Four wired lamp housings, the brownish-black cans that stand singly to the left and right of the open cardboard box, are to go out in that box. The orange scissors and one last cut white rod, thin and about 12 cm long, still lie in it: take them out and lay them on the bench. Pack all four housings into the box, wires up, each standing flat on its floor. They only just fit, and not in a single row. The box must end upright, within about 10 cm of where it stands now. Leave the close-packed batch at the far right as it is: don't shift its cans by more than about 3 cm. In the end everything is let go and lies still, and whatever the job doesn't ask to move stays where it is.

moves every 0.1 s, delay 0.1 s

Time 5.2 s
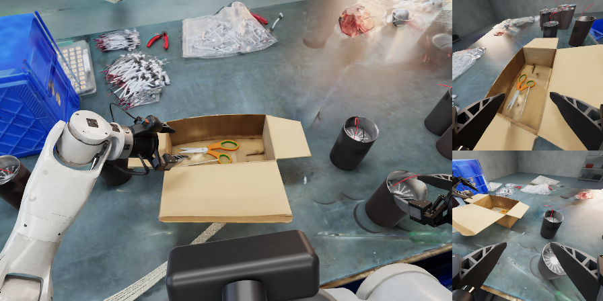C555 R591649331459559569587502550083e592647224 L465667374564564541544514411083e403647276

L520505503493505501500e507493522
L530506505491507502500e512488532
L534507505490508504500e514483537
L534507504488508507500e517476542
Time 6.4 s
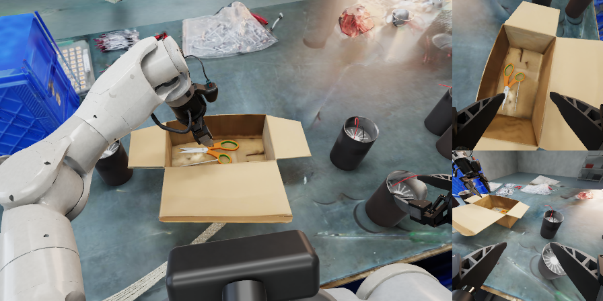C555 R591649331459559569587502550083e592647224 L480664384527596503533494406083e424609313

L479478516502493511500e512471505
L487485510501496506500e507483502
L496494504501498503500e504493501
hold
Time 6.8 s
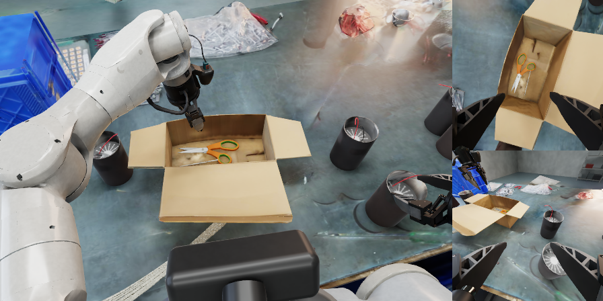C555 R591649331459559569587502550083e592647224 L474657389516598507540500408083e428599315

hold
hold
hold
L499512502499501500500e502505501
L498542506e509519503
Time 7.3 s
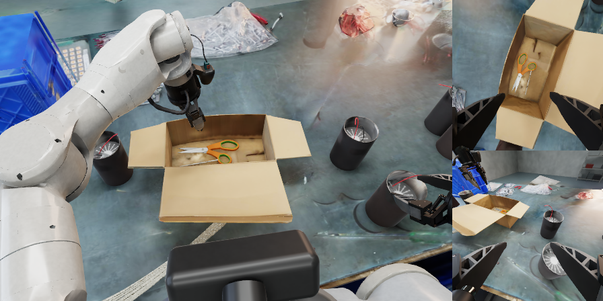C555 R591649331459559569587502550083e592647224 L474659389516598507539500408083e429602315

L498579508498501501500e516536504
L499602504e523546503
L500605499499501500500e524548499
L499590495e520542496
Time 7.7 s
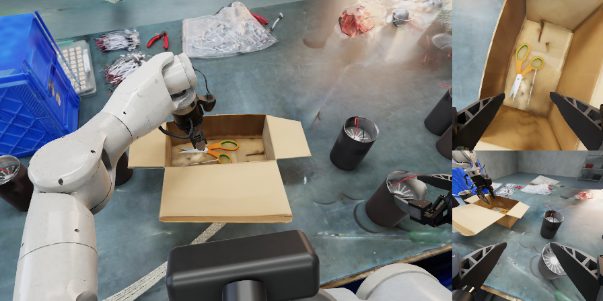C555 R591649331459559569587502550083e592647224 L474695392516599506537500407083e435614316

L500558494500499499500e513527496
L500523497e504510498
L499504500
hold
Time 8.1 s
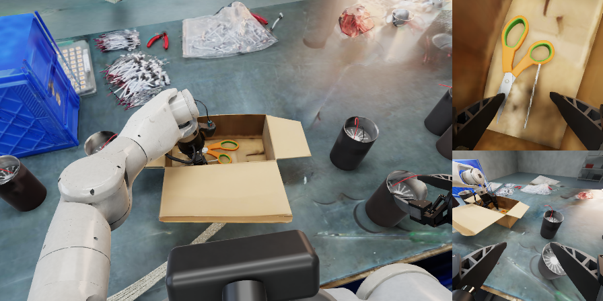C555 R591649331459559569587502550083e592647224 L474710390516598506538500407083e439623315

hold
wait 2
L501500500500500500462
L501500500500500500462
L501500500500500500475
